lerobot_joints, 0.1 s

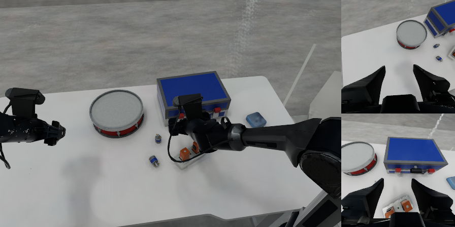R joints 44 97 -50 100 -29 -75, 365 -96 128, 76 9 -65, 11 -99 -1, 68. L joints 5 67 -47 -18 41 30, 300 293 206, 57 -13 -81, -22 -98 0, 69. Camera -107 13 723, 65 -8 -76, -10 -99 2
{"right_j1.pos": 43.6, "right_j2.pos": 96.9, "right_j3.pos": -50.3, "right_j4.pos": 99.6, "right_j5.pos": -28.9, "right_j6.pos": -74.9, "right_grip.pos": 69, "left_j1.pos": 5.2, "left_j2.pos": 67.4, "left_j3.pos": -47.1, "left_j4.pos": -18.3, "left_j5.pos": 41.0, "left_j6.pos": 30.3, "left_grip.pos": 70}

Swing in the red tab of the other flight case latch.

{"right_j1.pos": 44.3, "right_j2.pos": 95.6, "right_j3.pos": -49.7, "right_j4.pos": 100.5, "right_j5.pos": -29.7, "right_j6.pos": -76.4, "right_grip.pos": 71, "left_j1.pos": 5.2, "left_j2.pos": 67.4, "left_j3.pos": -47.1, "left_j4.pos": -18.3, "left_j5.pos": 41.0, "left_j6.pos": 30.3, "left_grip.pos": 70}
